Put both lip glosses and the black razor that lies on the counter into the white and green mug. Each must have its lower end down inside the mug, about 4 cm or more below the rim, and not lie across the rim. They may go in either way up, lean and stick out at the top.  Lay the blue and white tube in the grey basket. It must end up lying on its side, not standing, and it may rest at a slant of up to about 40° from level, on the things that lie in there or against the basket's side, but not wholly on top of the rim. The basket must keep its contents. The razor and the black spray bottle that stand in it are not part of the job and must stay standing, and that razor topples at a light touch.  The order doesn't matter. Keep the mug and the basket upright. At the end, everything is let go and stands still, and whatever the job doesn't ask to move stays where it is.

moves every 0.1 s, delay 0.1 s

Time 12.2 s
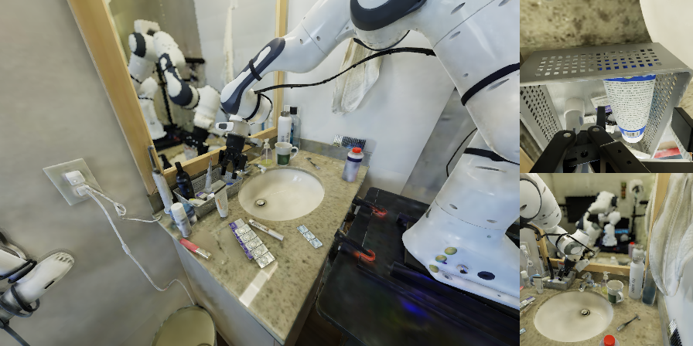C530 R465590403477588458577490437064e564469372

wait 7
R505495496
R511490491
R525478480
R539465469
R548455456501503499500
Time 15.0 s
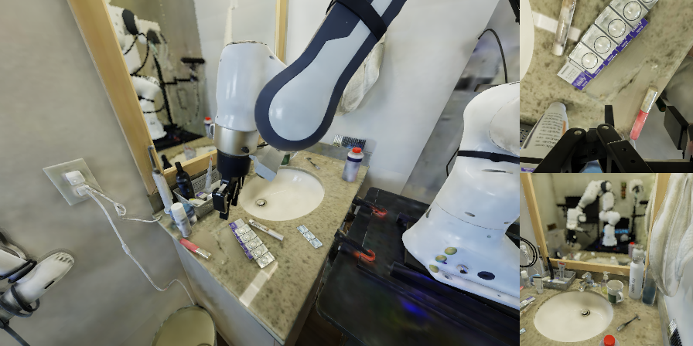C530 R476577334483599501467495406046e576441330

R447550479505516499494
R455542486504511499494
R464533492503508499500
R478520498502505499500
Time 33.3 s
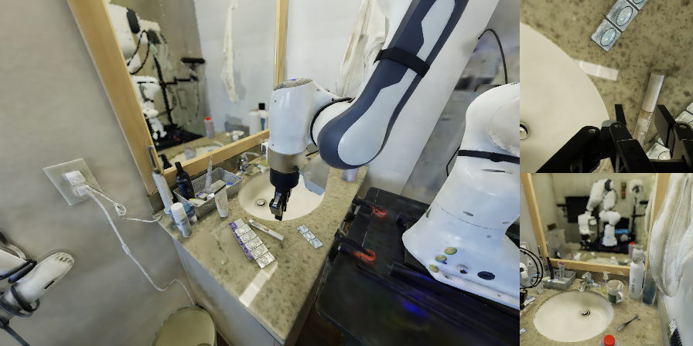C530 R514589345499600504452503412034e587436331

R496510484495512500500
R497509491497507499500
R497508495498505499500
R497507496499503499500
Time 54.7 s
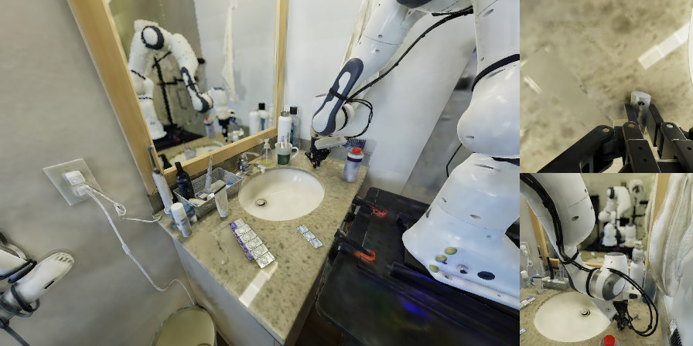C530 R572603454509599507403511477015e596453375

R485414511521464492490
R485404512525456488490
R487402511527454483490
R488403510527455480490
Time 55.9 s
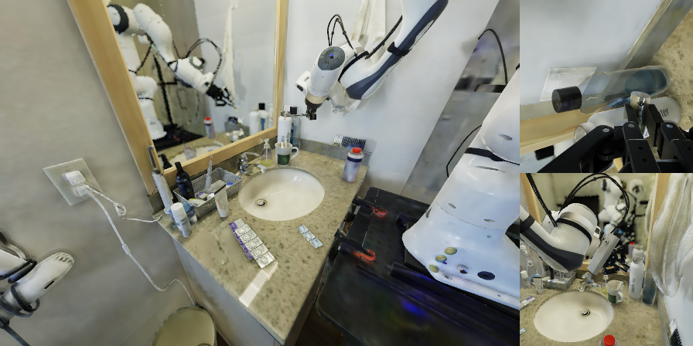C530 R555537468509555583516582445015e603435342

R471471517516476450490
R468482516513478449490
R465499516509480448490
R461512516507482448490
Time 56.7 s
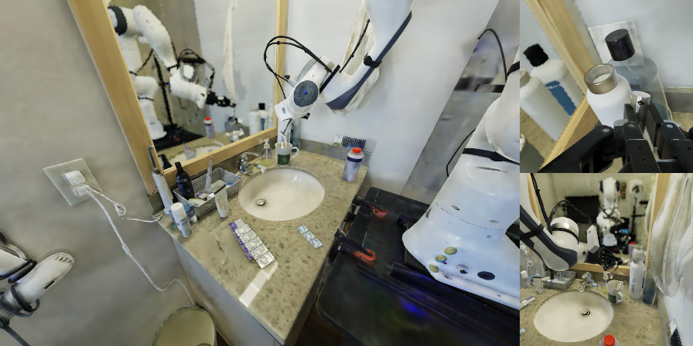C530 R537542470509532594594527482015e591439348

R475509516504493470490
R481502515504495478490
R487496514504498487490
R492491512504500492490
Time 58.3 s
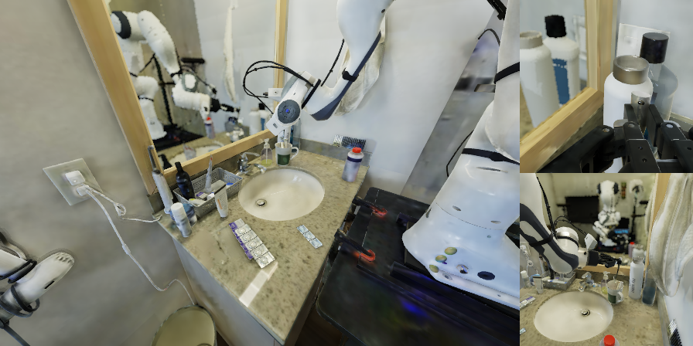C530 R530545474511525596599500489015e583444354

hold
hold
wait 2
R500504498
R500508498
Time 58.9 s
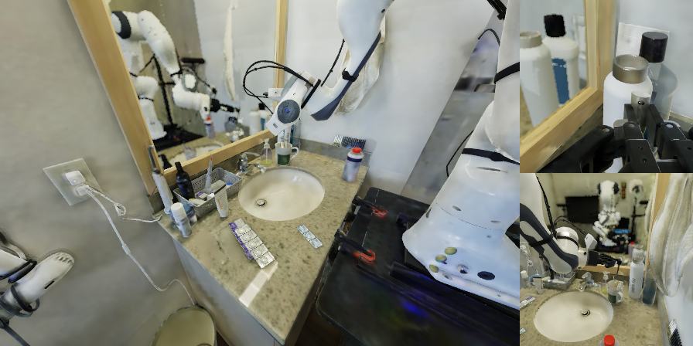C530 R530545474511525596599500489015e582445355

R499520496
R499532495
R499542494
R498547494
R497546495
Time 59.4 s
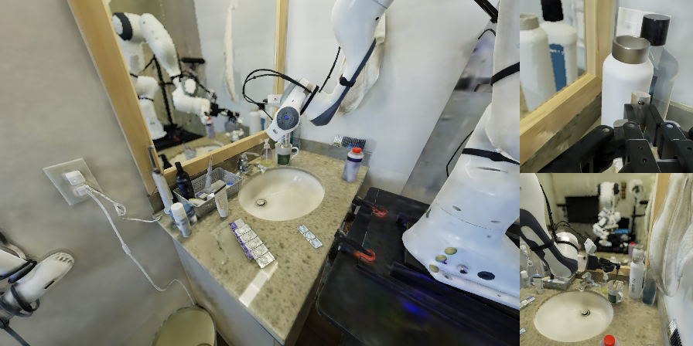C530 R530555472512528595599498488015e579447357

R494543496502499502490
R492535498503498502490
R491528500503497502490
R491519502504497502490
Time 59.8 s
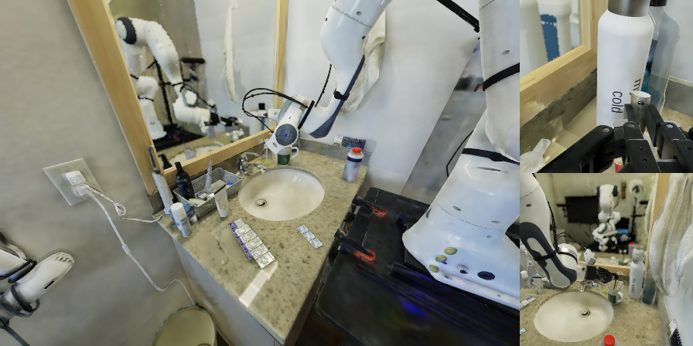C530 R531567470513529595599498487015e575452361

R492511503504497502490
R492505503504497502490
R492502503503497502490
R492500502503497502490
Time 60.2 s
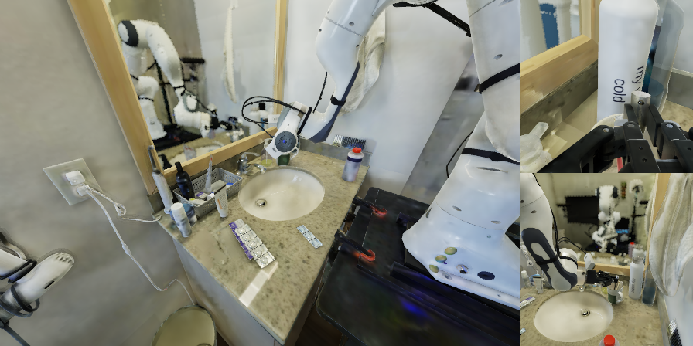C530 R531570470513528595599498487015e573454363

R492500502503497502490
R493500502503497502514
R493500502503497502513
R495500501503498501513
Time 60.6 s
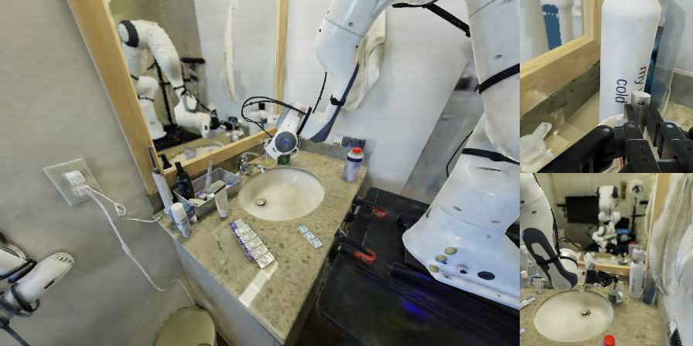C530 R530570470512527595599499488023e572454363

R497500501502499501505
hold
hold
R502499502
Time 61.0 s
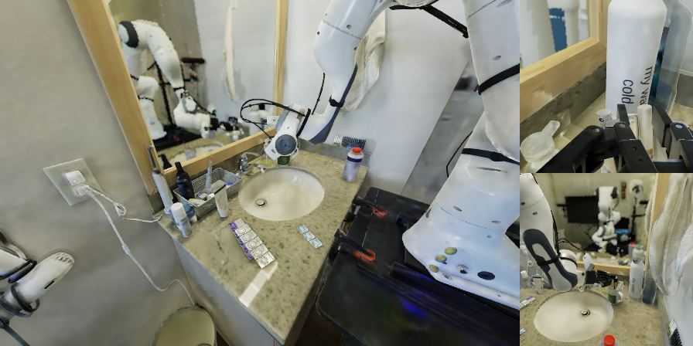C530 R528570470510526596599500489028e571455363

R502499501
hold
hold
hold
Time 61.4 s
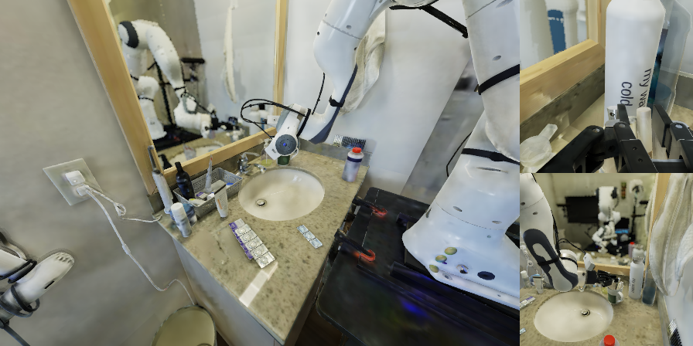C530 R529570470511525596599500489028e571455362

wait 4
R500496491
R499491483
R498479466
R498468449
R500455436500502500540
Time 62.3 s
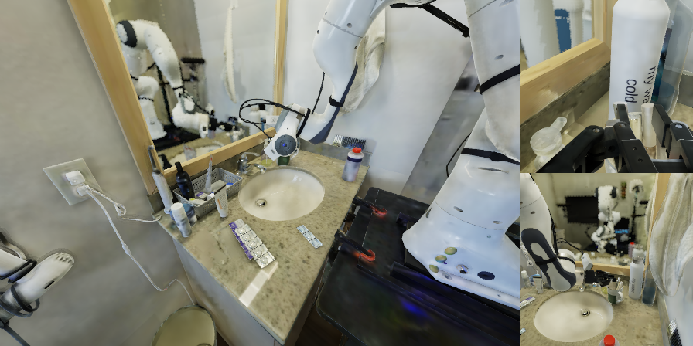C530 R526568466509526596600501491028e572452359

R501447429500502499540
R506457445500502498540
R511470464499502498540
R515483482499502497538
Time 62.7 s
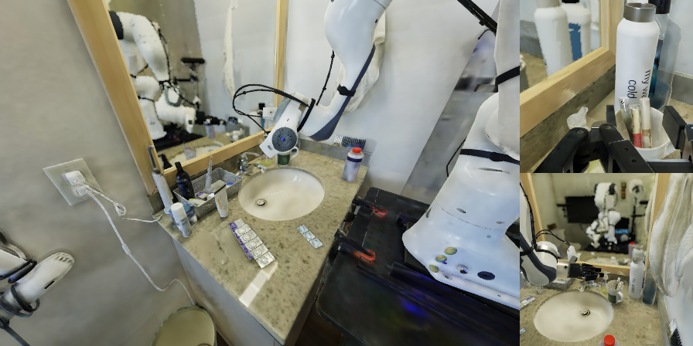C530 R522557450508525596600503491057e576445350

R516492492499503497529
R513495494499503497521
R511496496499503497512
R508495496
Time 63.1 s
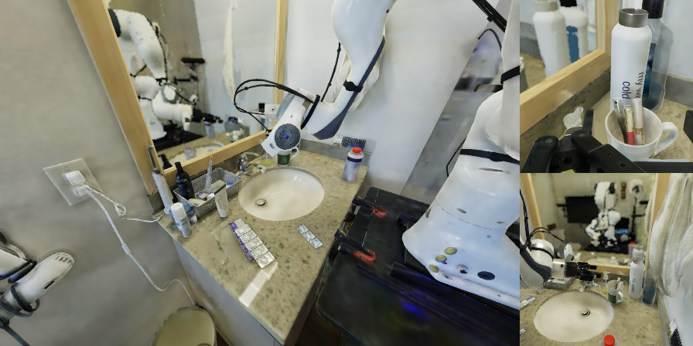C530 R525556449510526596599501490087e579443348

R505495497
R502496498
R501498499
hold
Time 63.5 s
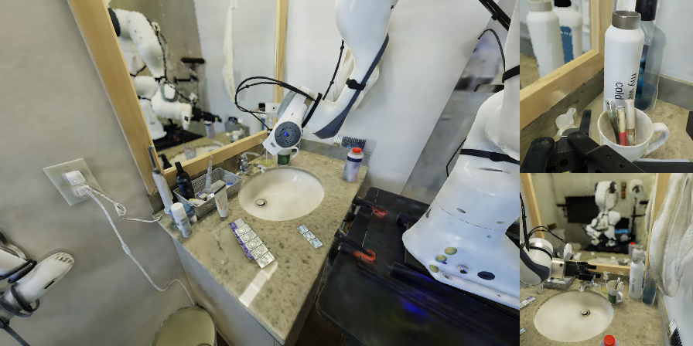C530 R527555448511526596599500488087e580443347

hold
hold
hold
hold
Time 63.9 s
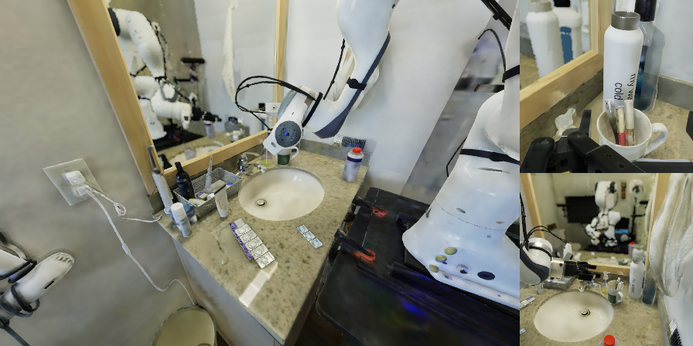C530 R527555448511526596599500488087e581442347

hold
hold
hold
hold
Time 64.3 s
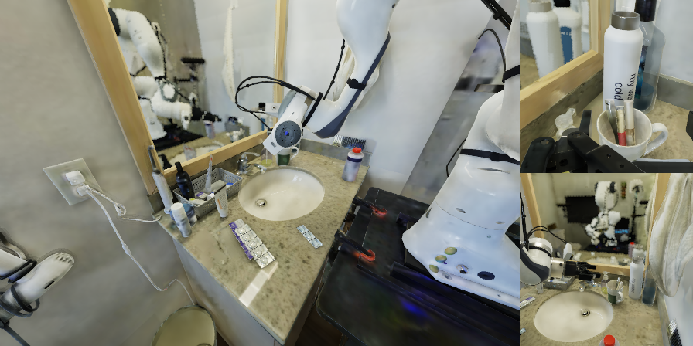C530 R527555448511526596599500488087e581442347

hold
hold
hold
hold
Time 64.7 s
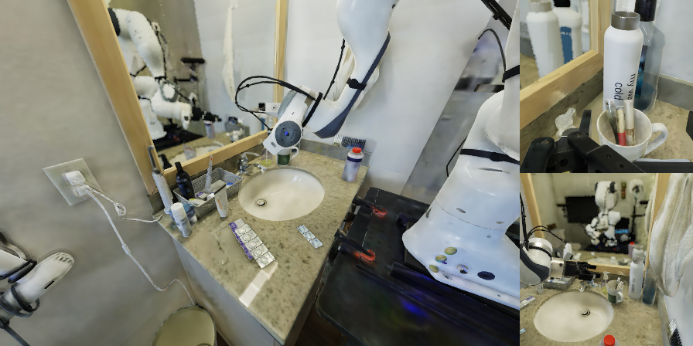C530 R527555448511526596599500488087e581442347

hold
hold
hold
hold
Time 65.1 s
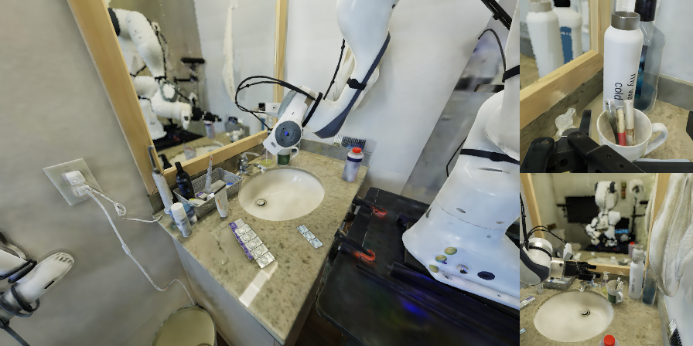C530 R527555448511526596599500488087e581442347

done
